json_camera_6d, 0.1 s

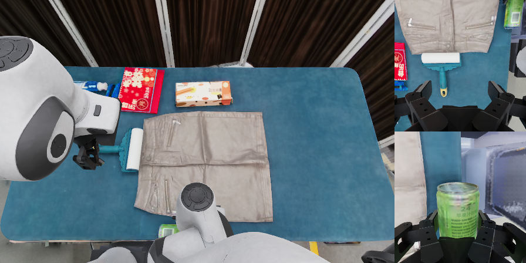R -25 331 749, -8 60 80, -4 80 -60, 54. L -233 32 575, -1 38 92, -5 92 -38, 85. Camera 858, 1 -37 -93
{"right": {"position": [-0.025, 0.331, 0.749], "rotation": [0.996, 0.080, 0.037, -0.042, 0.799, -0.600], "gripper": 0.054}, "left": {"position": [-0.233, 0.032, 0.575], "rotation": [0.999, 0.049, -0.012, -0.049, 0.923, -0.382], "gripper": 0.085}}

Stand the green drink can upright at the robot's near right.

{"right": {"position": [-0.004, 0.305, 0.710], "rotation": [0.986, 0.123, -0.110, -0.164, 0.800, -0.577], "gripper": 0.014}, "left": {"position": [-0.233, 0.032, 0.575], "rotation": [0.999, 0.049, -0.012, -0.049, 0.923, -0.382], "gripper": 0.085}}
